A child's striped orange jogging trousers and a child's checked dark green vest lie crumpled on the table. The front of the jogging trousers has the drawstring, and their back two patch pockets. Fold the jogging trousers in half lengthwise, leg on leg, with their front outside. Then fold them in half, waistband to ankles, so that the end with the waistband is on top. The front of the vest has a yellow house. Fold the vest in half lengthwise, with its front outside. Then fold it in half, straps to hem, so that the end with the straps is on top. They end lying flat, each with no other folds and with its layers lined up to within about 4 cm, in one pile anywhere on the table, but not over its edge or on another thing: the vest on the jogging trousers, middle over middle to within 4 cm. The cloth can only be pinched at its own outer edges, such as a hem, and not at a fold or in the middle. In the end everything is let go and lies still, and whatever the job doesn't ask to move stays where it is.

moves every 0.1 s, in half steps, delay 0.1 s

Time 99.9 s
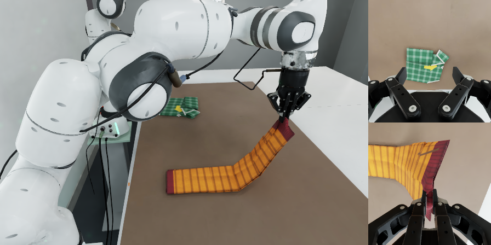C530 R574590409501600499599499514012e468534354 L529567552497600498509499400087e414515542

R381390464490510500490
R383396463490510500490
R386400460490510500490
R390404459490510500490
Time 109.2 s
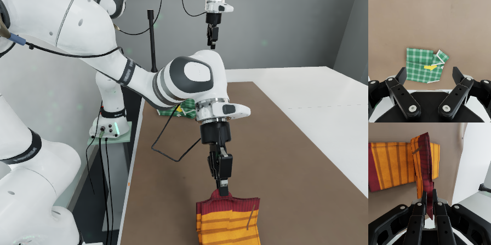C530 R520608347510578438514437424012e407514352 L529567552497600498509499400087e414515542

R513560557485502495490
R515564556485502495490
R517566558485502495490
R519564557487502495490
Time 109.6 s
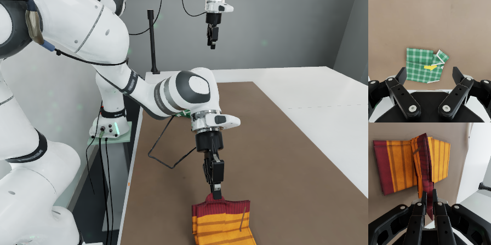C530 R517621355511572432514431429012e418513351 L529567552497600498509499400087e414515542

R523562556488502494490
R524556552489502496490
R527546545491502496490
R525538539491502496490
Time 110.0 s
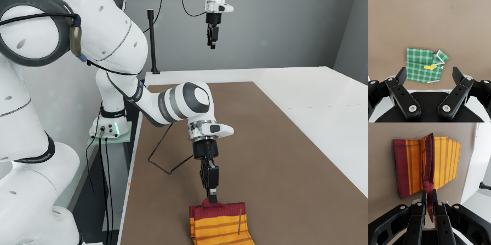C530 R516631361511568428514427433012e431515351 L529567552497600498509499400087e414515542

R526530535492502494490
R524524532494502493490
R525520529494502493490
R524514525494502493490
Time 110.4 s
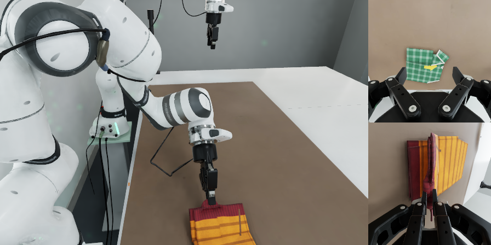C530 R516637364510567427514426434012e439517350 L529567552497600498509499400087e414515542

R524512523494502493490
R524512523494500493490
R526512523492500494490
R525510521494500493490
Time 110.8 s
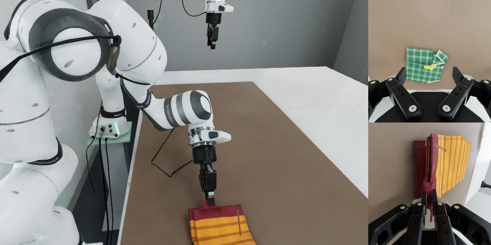C530 R516639366510566426514425435012e443518350 L529567552497600498509499400087e414515542

R525506519494500493490
R526502515496502493490
R525498513496502493490
R525496513496500493490
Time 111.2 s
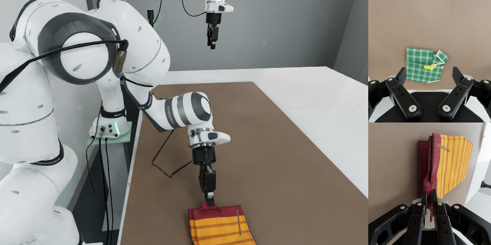C530 R516640367510566425514425436012e445519350 L529567552497600498509499400087e414515542

R525498513496500493490
R521500512497500495490
R514502507
R509504504
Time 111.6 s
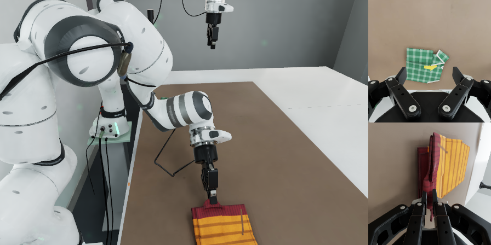C530 R518640368512564425512424437012e447520350 L529567552497600498509499400087e414515542

R504500499
hold
R499496496
R497496497
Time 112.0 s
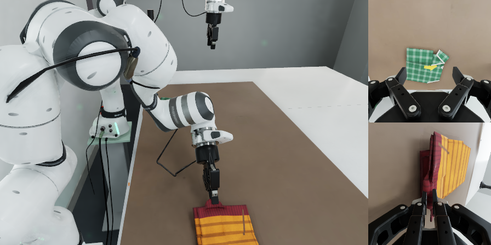C530 R519641369512564424511423437012e449521350 L529567552497600498509499400087e414515542

R497496497
R497496497
R497496497
R497496497
R497496497
R497496497
R497496497500500500528
R497496497500500500528
R498498498500500500528
R498500500500500500518
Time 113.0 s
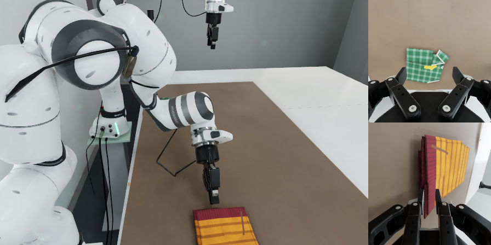C530 R519640368512564424511423437028e449520350 L529567552497600498509499400087e414515542

R498502500500500500505
hold
hold
hold
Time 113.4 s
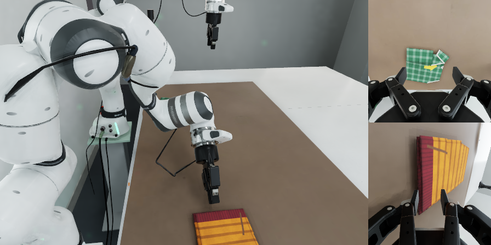C530 R519640368512564424511423437040e449520351 L529567552497600498509499400087e414515542

hold
hold
hold
hold
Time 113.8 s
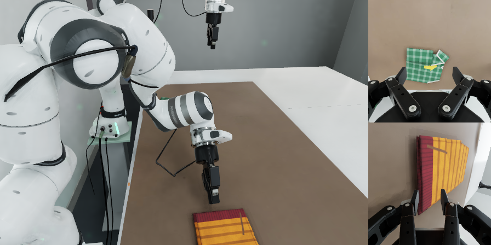C530 R519640368512564424511423437040e449520351 L529567552497600498509499400087e414515542

R498478511 L491520498500500500460
R498454519 L483540496500502500460
R503426522 L474564494500502498460
R505402523 L465578492502504498461
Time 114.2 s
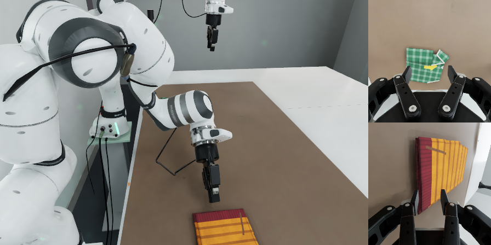C530 R519638369513564424510423437040e447520351 L529570552496600498509499400065e414515542

R506396519 L459578489501504496475
R516402507512506506500 L450580487501504496486
R521412495524510505500 L445582486501506496500
R529422485530512505500 L445580486501506494500
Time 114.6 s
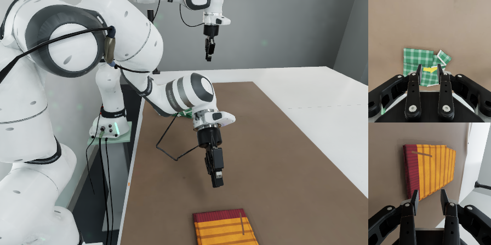C530 R521625371513565426509424435040e439517351 L526582551496600498508499400032e410515542

R543424472534512505500 L445582486501506494500
R550426466534510505500 L447580485501506494500
R552426466535510502500 L447580485501506494500
R538448477527508502500 L458558487501504496500
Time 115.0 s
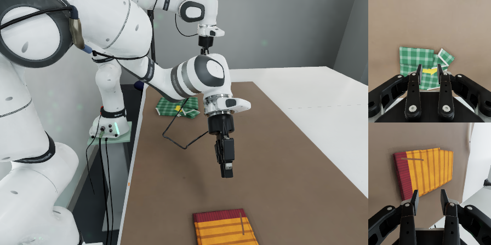C530 R527613367508576435505435424040e430514350 L520595550497600499506499400032e404514541

R538448479527508502500 L460556487501504496500
R541446480530508504500 L460560487501506496500
R550436476534508505500 L460568485501506494500
R543446480528506504500 L464554488501506494500
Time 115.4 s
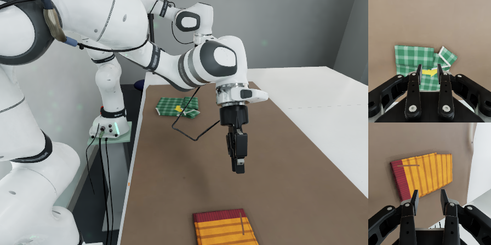C530 R533605363506584445500445416040e426514349 L516605549497600499505499400032e401514541

R546444477529506502500 L462556486501504494500
R547444479531508503500 L460558487501504494500
R550436476533508503500 L458566485501506494500
R543446480527506502500 L464552486501504496500
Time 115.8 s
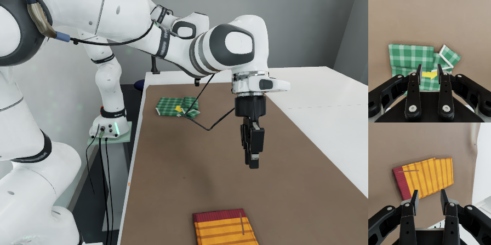C530 R539596359504590457496457410040e426513347 L512615548498600499504499400032e399514540

R543444480528506504500 L464552486501504496500
R543444480530508505500 L464554486501504494500
R548436477534508507500 L462560486501506494500
R541452482528506508500 L466546487501504494500
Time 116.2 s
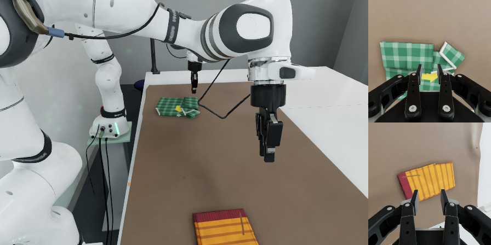C530 R545588355504594467491468406040e427513346 L508623547498600500503500400032e398514540

R547452481528506508500 L469540489501504496500
R548456485529506510500 L473532490501504494500
R548456485531506509500 L475528489501504494500
R546458485528504508500 L477526489501504496500
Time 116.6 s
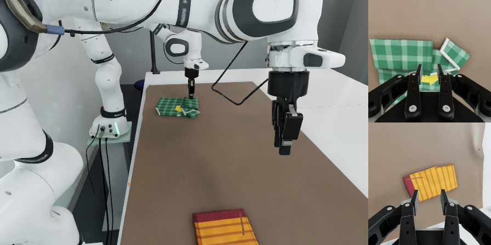C530 R551578351504598480486481403040e430514343 L504632546499600500502500400032e398514540

R535472490522502507500 L481516490
R530480495520500508500 L488504492
R522484499518500508500 L492498494
R520484499518500508500 L495494495
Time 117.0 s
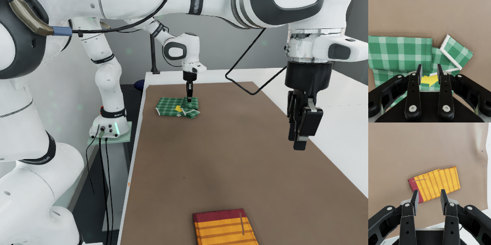C530 R556573348503599487483488402040e435515341 L502635546498600500502500400032e398514540

R520484497516500509500 L495494495
R518486496516498509500 L495494495
R518488498516498507500 L495494495
R518490498516498507500 L495494497
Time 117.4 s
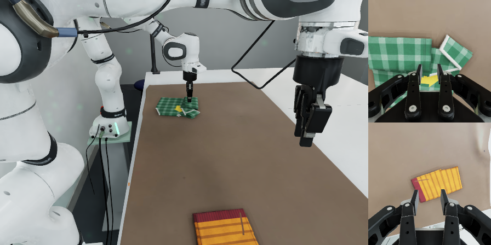C530 R558569347503600492481493402040e438515340 L502635545499600500501500400032e398514540

R516490496516498507500 L496496499
R512494499514498507500
R509500502512496508500
R507504503510496508500
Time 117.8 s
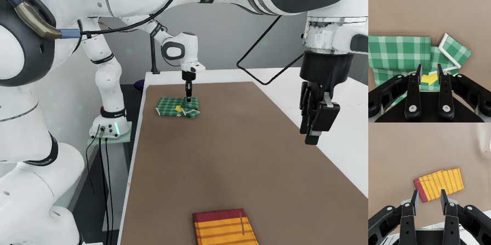C530 R560567346503600496480496402040e440516339 L501634545501600500500500400032e396514540

R503506505508496508500
R503504505508496508500
R503504505508496506500
R505504505507496505500
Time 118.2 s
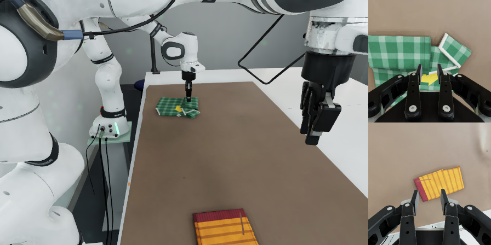C530 R560567346502600496480497402040e440516338 L501634545501600500500500400032e395514540

R505504503505498503500
hold
hold
R498498502
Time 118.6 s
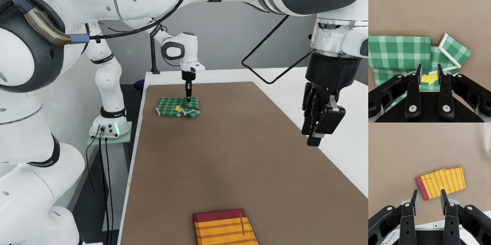C530 R561568346500600499482499402040e443517337 L501634545501600500500500400032e395514540

R496498501
hold
hold
R496500499
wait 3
L502520500
L502536500
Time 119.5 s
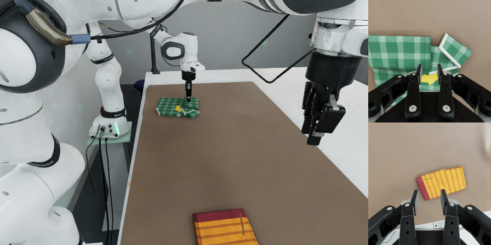C530 R561568347500600500482500402040e443517337 L501635545501600500500500400032e396514540

L502536500
L500540500
L498538500
L498534498
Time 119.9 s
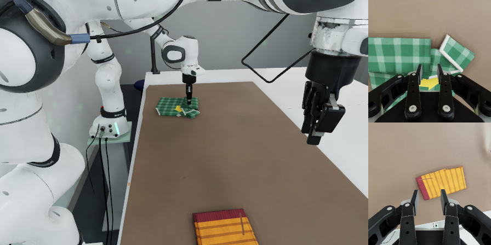C530 R561568347500600500482500402040e443517337 L502639545500600500500500400032e399514540

L496528499
L496524499
L496522501
L496522501
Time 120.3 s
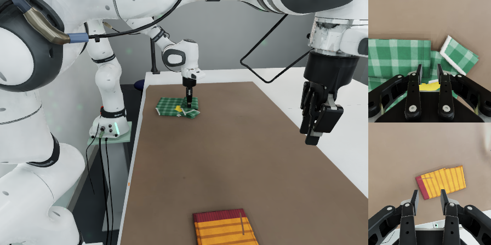C530 R560568347500600499482499402040e442517338 L502643545500600500500500400032e403514540

L496522501
L496522501
L496516499500500498468
L496512499500500498468
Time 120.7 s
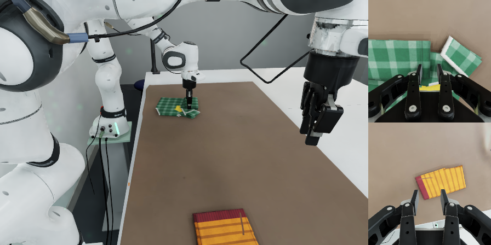C530 R560568347500600499482499402040e442517338 L502646545500600500500500400032e404514540

L494512499500500500469
L489512496500500502484
L491512498500500502488
L491512498500500502488
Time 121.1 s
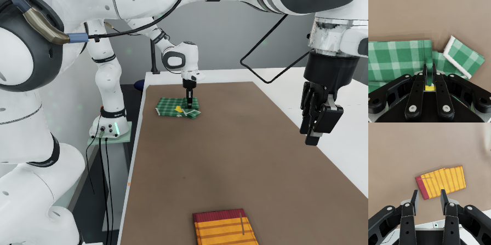C530 R560568347500600499482499402040e442517338 L503646545501600500501500400012e404514540

L491512498500500502488
L491512498
L491512498
L491510498
L492510500
L492510500
L492510500
L492510500
L492510500
L492510500
L492510500
L492510500
L492510500
L492510500
L492510500
L492510500
L492510500
L492510500
L487488495501504504490
L481466490501508506490
L474428483501512512490
L468392477501516514490
L469354472503520514490
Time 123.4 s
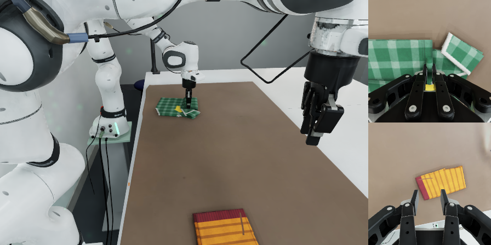C530 R560568347500600499482499402040e442517338 L501644544497600500497500400012e403514540

L471330470505522511490
L468322468505522511490
L465324471505522511490
L466328475505522511490
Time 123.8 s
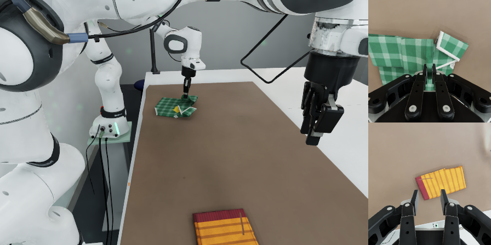C530 R560568347500600499482499402040e442517338 L497628540489599501488500401012e394514539

L466332477505522511490
L466332479507522513490
L466332479507522513490
L469342482507520513490
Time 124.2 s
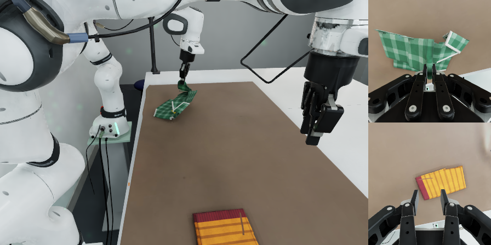C530 R560568347500600499482499402040e442517338 L492603535481598503475498403012e387515538

L470352486509518510490
L477392499508512506490
L485428507509506502490
L489458515508504500490
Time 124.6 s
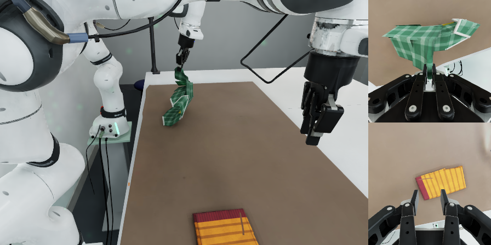C530 R560568347500600499482499402040e442517338 L489587531477597505467496406012e387515538

L489470517508502500490
L489474517508500500490
L489474517508500500490
L493474514508500500490
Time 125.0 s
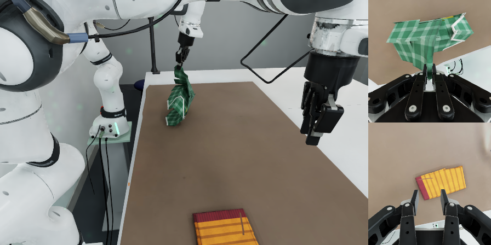C530 R560568347500600499482499402040e442517338 L489585531476597506466497406012e387515538

L495480507
L497488505
L497496503
hold
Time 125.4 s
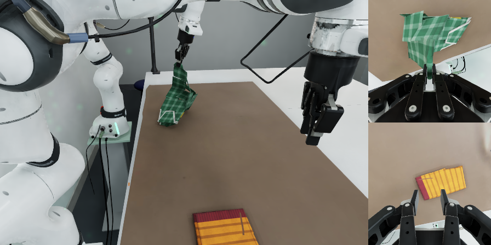C530 R560568347500600499482499402040e442517338 L488582532476597509464500407012e387515539

hold
hold
hold
hold
